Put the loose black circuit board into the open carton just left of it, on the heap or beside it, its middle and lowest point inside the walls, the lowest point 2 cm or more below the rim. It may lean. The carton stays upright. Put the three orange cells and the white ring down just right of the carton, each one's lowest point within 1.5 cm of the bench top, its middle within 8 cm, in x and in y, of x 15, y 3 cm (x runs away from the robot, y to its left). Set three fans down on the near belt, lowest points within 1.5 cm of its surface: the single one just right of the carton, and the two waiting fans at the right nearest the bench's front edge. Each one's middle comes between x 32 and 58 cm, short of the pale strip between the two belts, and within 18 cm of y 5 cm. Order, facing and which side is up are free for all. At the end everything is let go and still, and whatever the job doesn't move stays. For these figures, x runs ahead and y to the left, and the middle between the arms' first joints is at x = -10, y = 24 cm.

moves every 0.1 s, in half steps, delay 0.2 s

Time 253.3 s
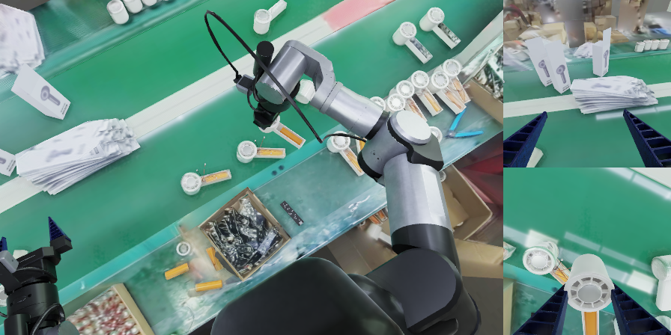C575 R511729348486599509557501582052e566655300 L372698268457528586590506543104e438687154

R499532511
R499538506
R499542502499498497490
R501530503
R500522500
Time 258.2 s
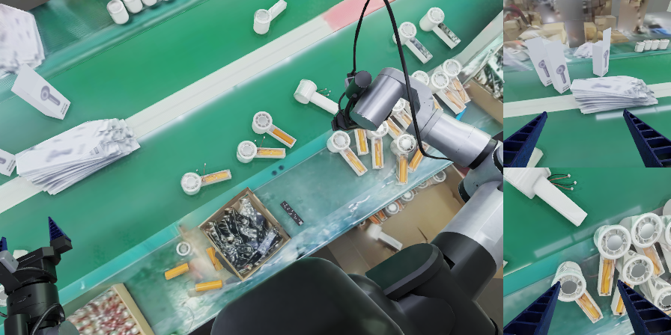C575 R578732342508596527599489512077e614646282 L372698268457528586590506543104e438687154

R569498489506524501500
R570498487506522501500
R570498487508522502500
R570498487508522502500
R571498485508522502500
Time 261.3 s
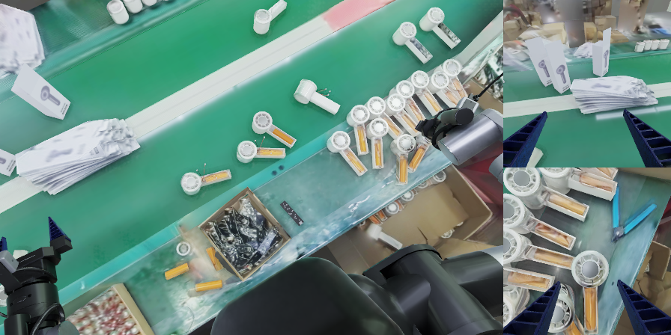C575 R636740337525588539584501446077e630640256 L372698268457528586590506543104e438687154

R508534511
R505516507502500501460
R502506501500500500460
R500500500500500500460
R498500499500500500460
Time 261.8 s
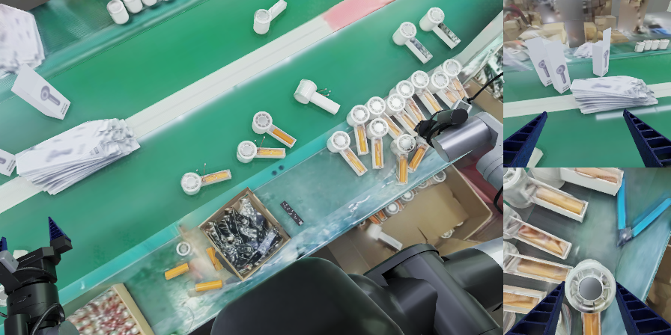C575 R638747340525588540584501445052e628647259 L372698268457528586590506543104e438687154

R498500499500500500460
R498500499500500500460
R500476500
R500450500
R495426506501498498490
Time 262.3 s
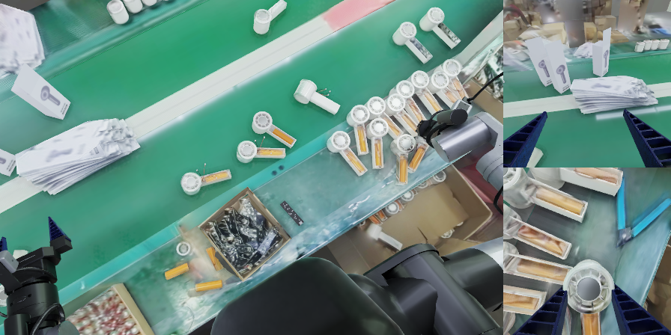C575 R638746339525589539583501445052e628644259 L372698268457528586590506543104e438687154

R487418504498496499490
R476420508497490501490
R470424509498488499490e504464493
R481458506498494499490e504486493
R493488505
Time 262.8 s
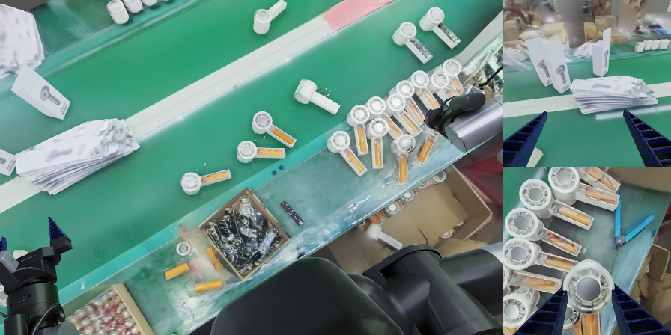C575 R634725341523589539586500450052e630633258 L372698268457528586590506543104e438687154

R501500498
hold
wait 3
R473500508500492500490
R447500515497484501490
R431498520496482503490
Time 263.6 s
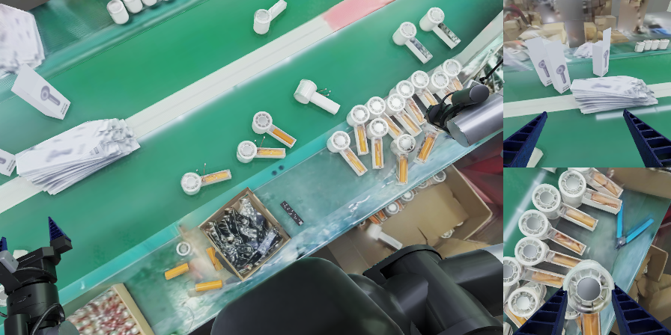C575 R632725341522589539587500451052e630631260 L372698268457528586590506543104e438687154

R430500522496482500490
R430502522496480500490
R429500519497482501490
R431500520497482501490
R430500522497480501490
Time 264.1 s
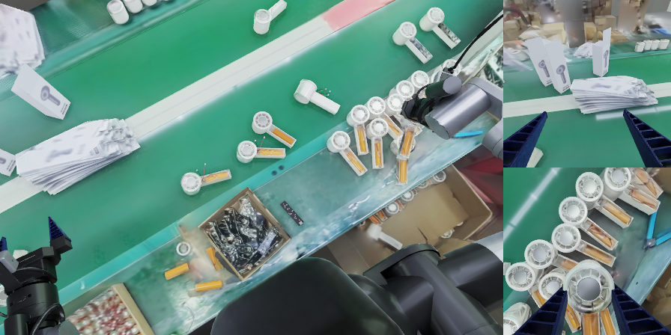C575 R614725346515591540594499466052e626631267 L372698268457528586590506543104e438687154

R430500522497482501490
R431500520497482501490
R430500522499482502490
R432500523499482502490
R430500522499482502490
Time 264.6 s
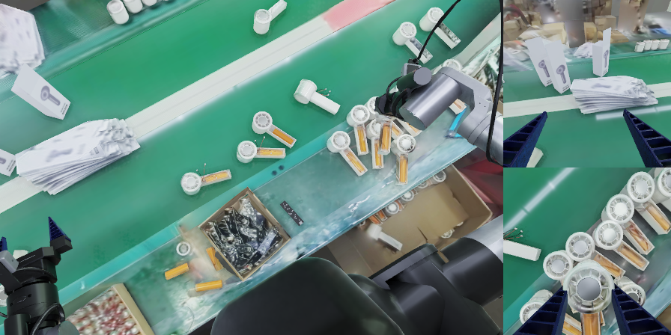C575 R596725352507592539599499483052e622635275 L372698268457528586590506543104e438687154

R430498522499482502490
R430498522499482502490
R431500525502482501490
R430500522502482501490
R431500520499482502490
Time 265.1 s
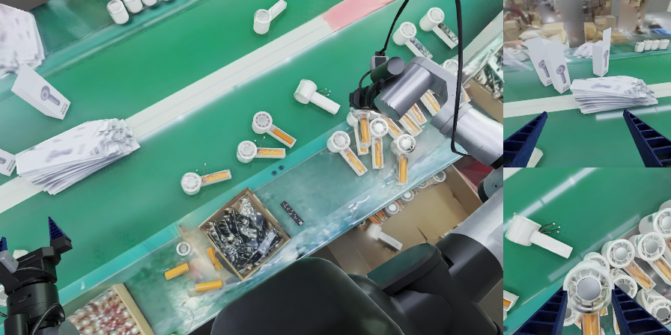C575 R576725357499592539600500502052e614644282 L372698268457528586590506543104e438687154

R430498522500482500490
R430498522502482501490
R430500522501480503490
R432500523502482501490
R432500523502482501490
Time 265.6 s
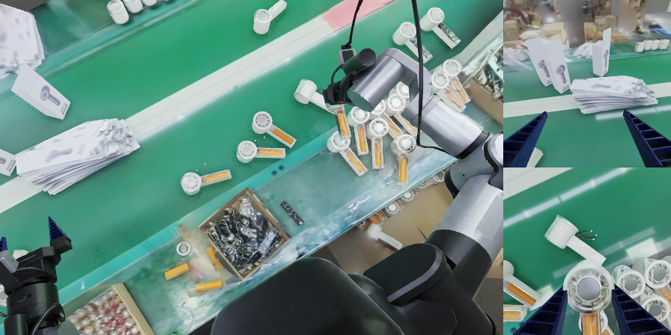C575 R560725362492592539598501518052e605650288 L372698268457528586590506543104e438687154

R430500522502482501490
R433498521502484501490
R431498520502482501490
R432498523504482500490
R432500523504482502490
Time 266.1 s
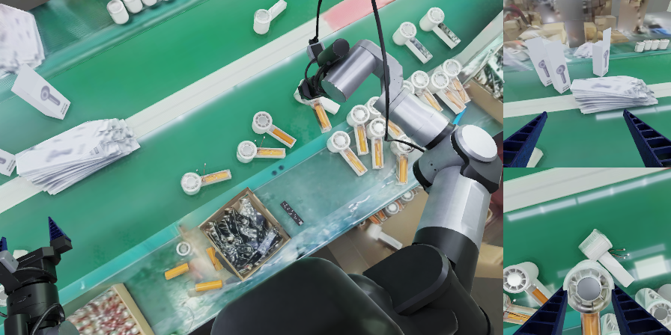C575 R542725367484591538594502534052e593654294 L372698268457528586590506543104e438687154

R430500522504482502490
R430500522504484502490
R431508520504482500490
R434516522504484500490
R446534517504486502490
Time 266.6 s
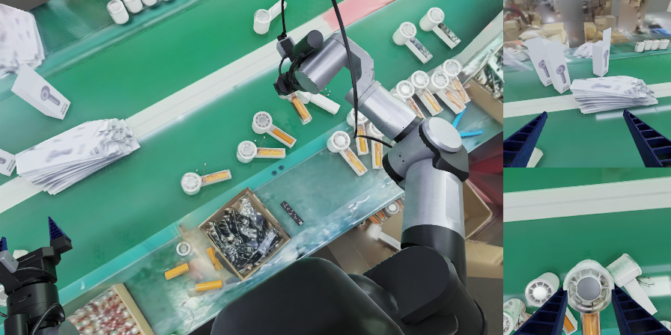C575 R524725373477590538587501550052e579656298 L372698268457528586590506543104e438687154

R458548516504488502490
R482534509
R489530503501498498490
R487536507503496499490
R487542502
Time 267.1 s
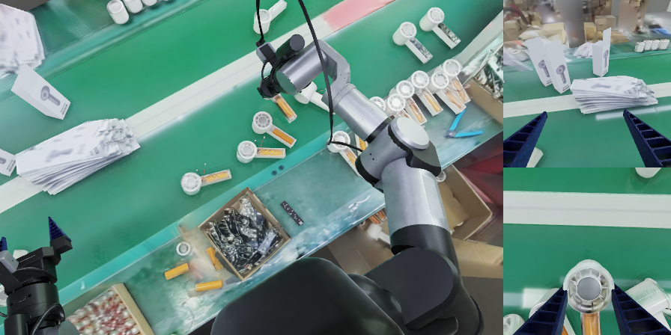C575 R515734376473588538582500557052e568659298 L372698268457528586590506543104e438687154

R495524504
R496518503502498501490
R495518502
R498520499
R497516501
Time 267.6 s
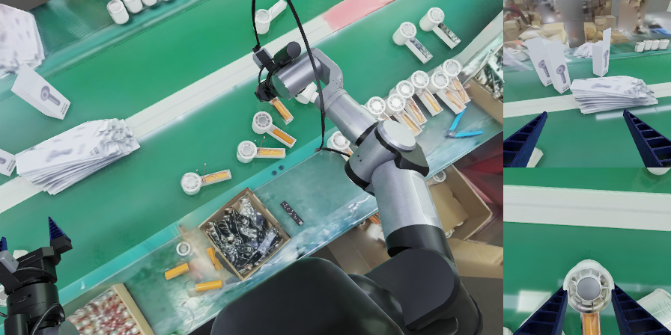C575 R513742376472588538581500559052e563661298 L372698268457528586590506543104e438687154

R497514501
R496512503
R496512503
R496510503
R497504501500498500526
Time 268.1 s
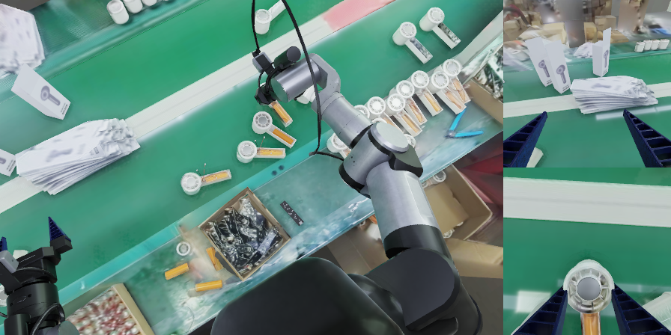C575 R513746376472588538581500559052e561662297 L372698268457528586590506543104e438687154

R497500501500498500526
R496496503500500500522
R497498501500500500505
hold
hold
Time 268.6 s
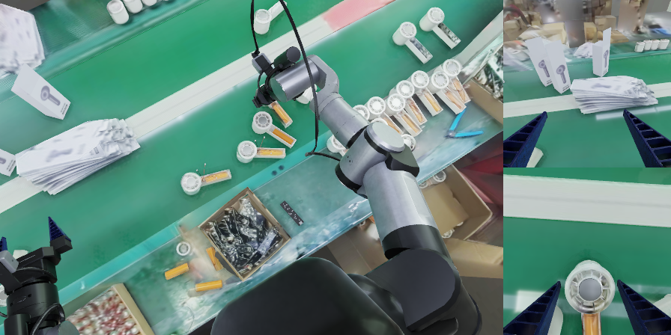C575 R512746376472588538580500559077e561661297 L372698268457528586590506543104e438687154

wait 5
R512476495500504500500
R522452489500510500500
R537446485501510498500
R538452479498508499500
R551468477500510500500
R557482473500512500500
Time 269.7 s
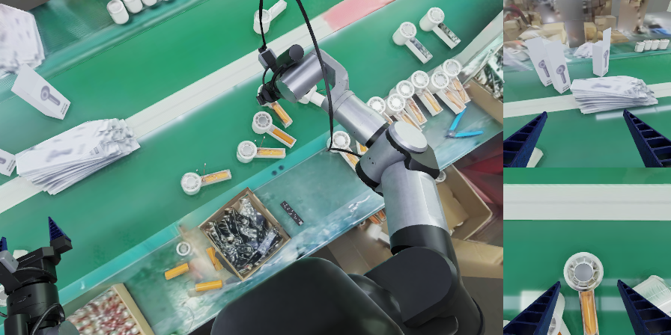C575 R520735373476589539586500552077e575661296 L372698268457528586590506543104e438687154

R564496468498510499500
R563496470500508500500
R566500469500510500500
R564500468498510499500
R563498470498510499500
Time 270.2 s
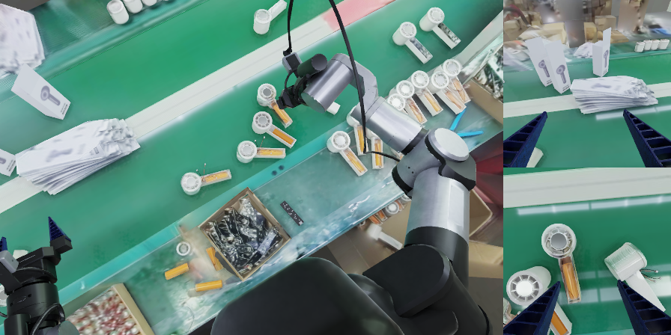C575 R535734366479589541590501544077e590660292 L372698268457528586590506543104e438687154

R563498470500510500500
R565498471501510498500
R563498470501510498500
R563496470500510500500
R563498470500512500500
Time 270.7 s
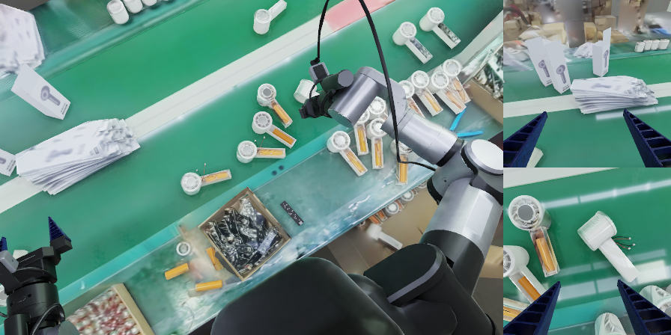C575 R551733358484589542594500535077e605656285 L372698268457528586590506543104e438687154

R565498471500512500500
R563498470500510500500
R565498471500510500500
R563498470500510500500
R566498469501510498500
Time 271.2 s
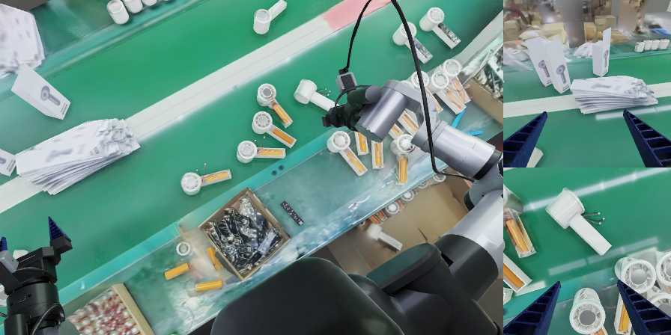C575 R568733350488590543597500526077e617649277 L372698268457528586590506543104e438687154

R566498469501510498500e535472460
R565498471500512500500e531474458
R564498473502512501500
R565496471503510499500
R566498469501510498500
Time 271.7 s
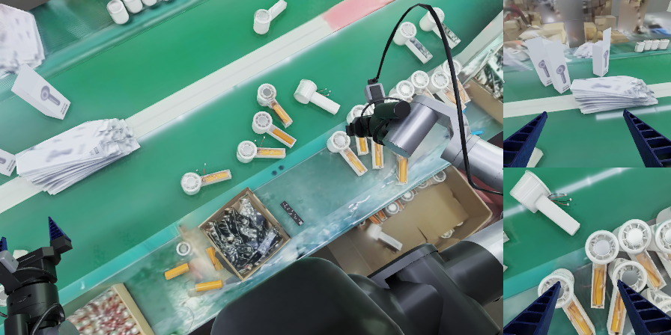C575 R584732342493589545599500516077e625641267 L372698268457528586590506543104e438687154

R565498471500510500500
R565498471502512501500
R566498469502512501500
R563496470502510501500
R538496484501506498500
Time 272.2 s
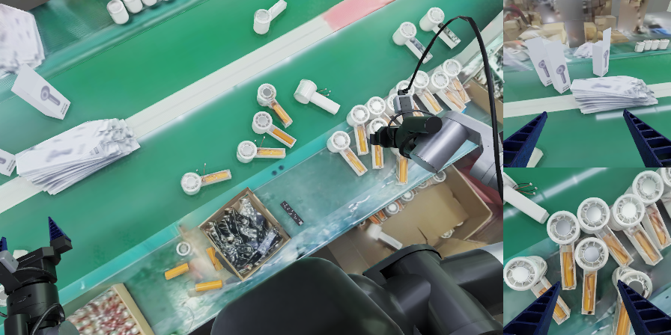C575 R601732334497589546600500507077e631635256 L372698268457528586590506543104e438687154

R532498485501506498500
R534496486502506501500
R539500482502508501500
R527498492
R522498493
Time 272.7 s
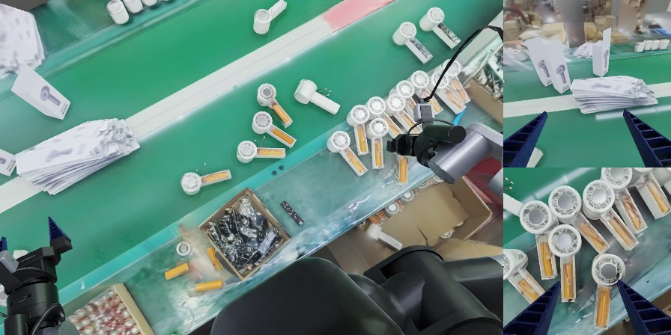C575 R611732329500588547600500500077e633633248 L372698268457528586590506543104e438687154

R521498495500504500500
R522500493
R516498495
R514498494502502501500e502506483
R513498496e502508483
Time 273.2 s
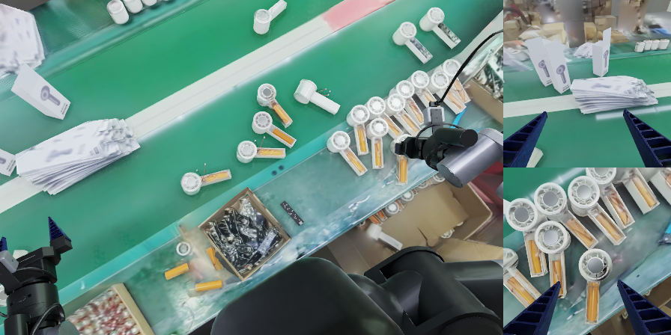C575 R615732327500588547600500499077e634633244 L372698268457528586590506543104e438687154

R514500494500504500500
R513498498
R510500498
R506500501
hold
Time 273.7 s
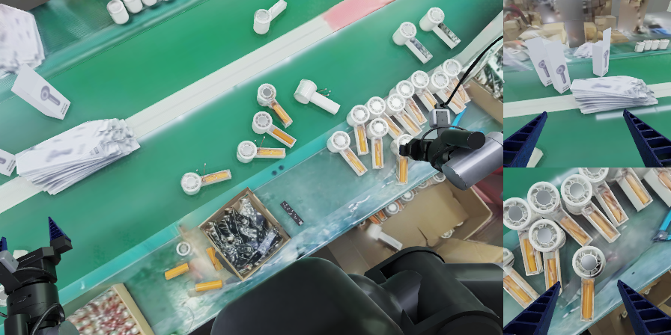C575 R617731326501588547600500497077e634634243 L372698268457528586590506543104e438687154

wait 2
R501524512501506498500
R498548521501512498500
R496560525500510500500
R499562529500506500500
R501548521
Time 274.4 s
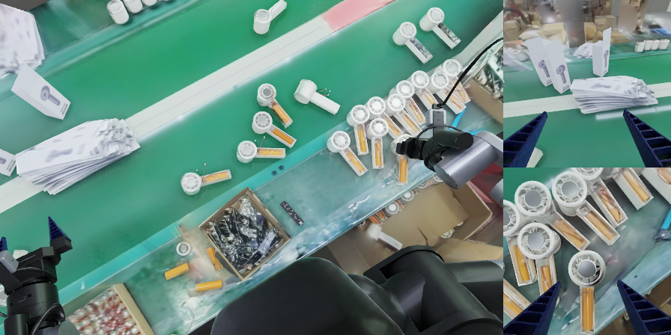C575 R618739330505588547600500491077e633639246 L372698268457528586590506543104e438687154

R499532515
R501516507500500500460
R501506503500500500460
R499500502500500500460
R500500500500500500460
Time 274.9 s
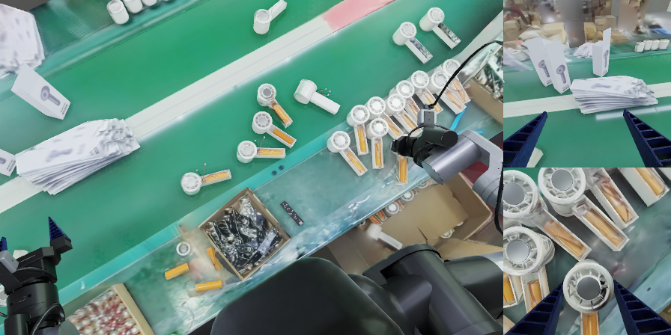C575 R618746333505588547599500490052e631646250 L372698268457528586590506543104e438687154

R500500500500500500460
R500500500500500500460
R496474500
R491446500500498500490
R478424504500490500490
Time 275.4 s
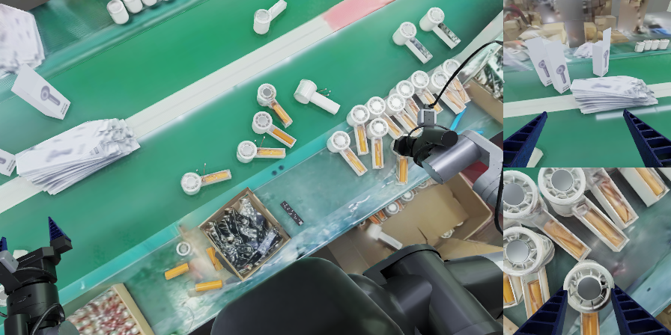C575 R617743333505588547599500489052e631642251 L372698268457528586590506543104e438687154

R465420502498486499490
R455422504496484498490
R452426502496482498490
R471456503499490497490e500488500
R492486503e501506498
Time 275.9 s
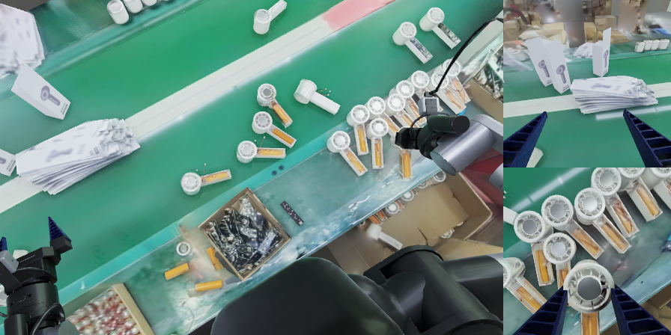C575 R609726333500589545600499501052e632633251 L372698268457528586590506543104e438687154

hold
hold
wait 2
R475500505500498500490
R449502507499496502490
R432500509499492502490
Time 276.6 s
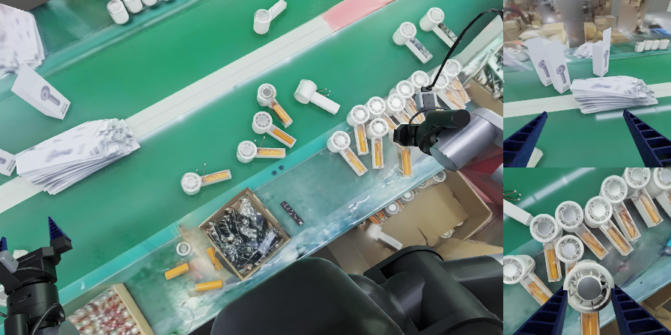C575 R606724333501589545600498501052e632632253 L372698268457528586590506543104e438687154

R432500509500494500490
R429498510500494500490
R428500508500492500490
R430500509500492500490
R430500509500494500490
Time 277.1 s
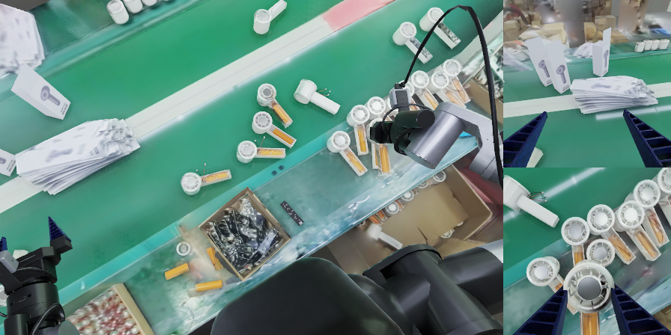C575 R589724336498589545600499506052e628632263 L372698268457528586590506543104e438687154

R431498511500494500490e478526538
R429498510500494500490e478538534
R429498510502494501490
R429498510502494501490
R427500509500494500490
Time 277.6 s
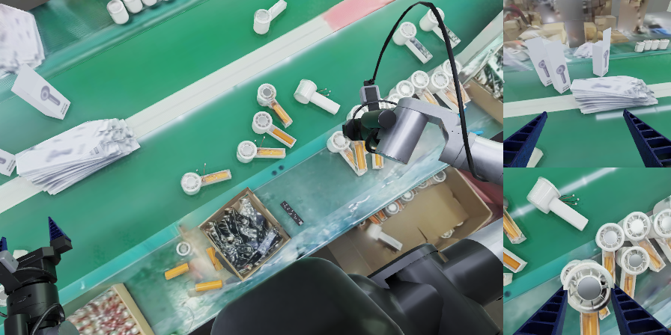C575 R569724338496589544599499512052e621639274 L372698268457528586590506543104e438687154

R428498512500494500490
R431498511502494501490
R431498511502494501490
R432500509
R431498511499496502490
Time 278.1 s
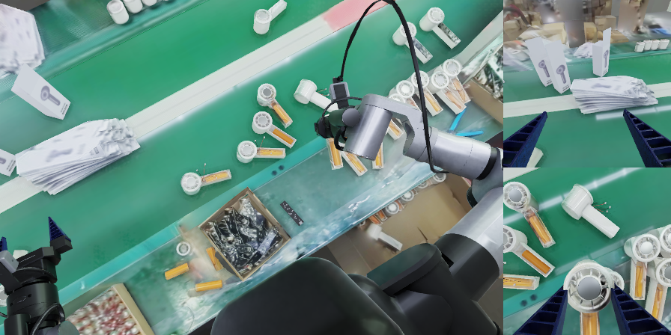C575 R553724340493589544599499516052e612650281 L372698268457528586590506543104e438687154

R431498511499494502490
R433498512502494501490
R434500510502494501490
R432500509
R433498512501496498490
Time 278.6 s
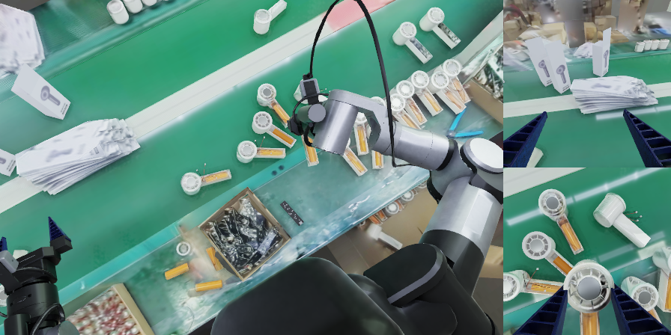C575 R533724343490589544598500521052e598658289 L372698268457528586590506543104e438687154

R431498511500494500490
R434500510
R435500511500496500490
R434500510500494500490
R433498512503494499490
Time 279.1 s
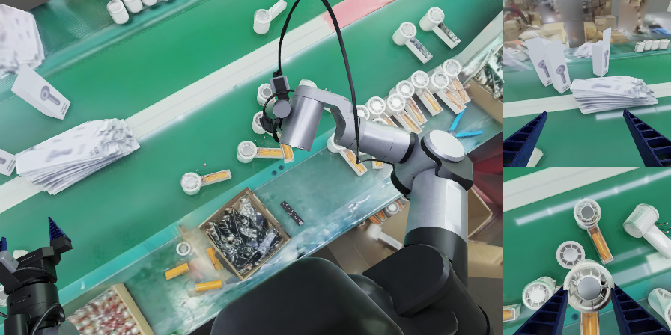C575 R515724345488589544597501525052e582662294 L372698268457528586590506543104e438687154

R434500510
R434500510500496500490
R435500511500494500490
R433498512
R434500510500496500490
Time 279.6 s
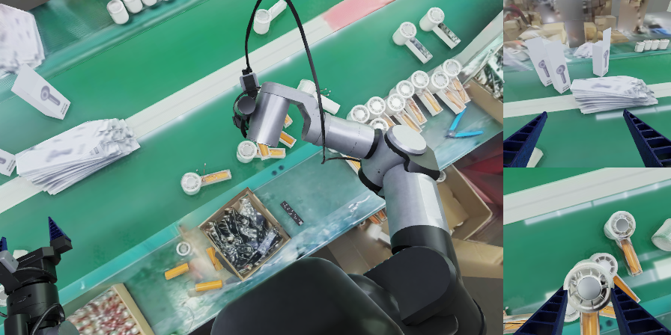C575 R498724348486589544596500530052e566663296 L372698268457528586590506543104e438687154

R433500512502494501490
R434500513
R434500510500496500490
R435510511500494500490
R440522511
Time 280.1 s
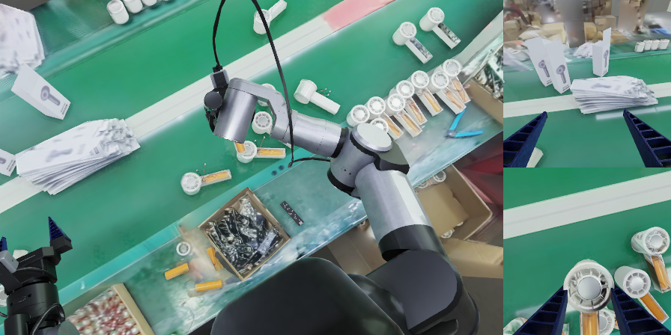C575 R481724349484589543594501534052e551661295 L372698268457528586590506543104e438687154

R457542509501498498490
R471552508
R491536504
R498532504
R498536504
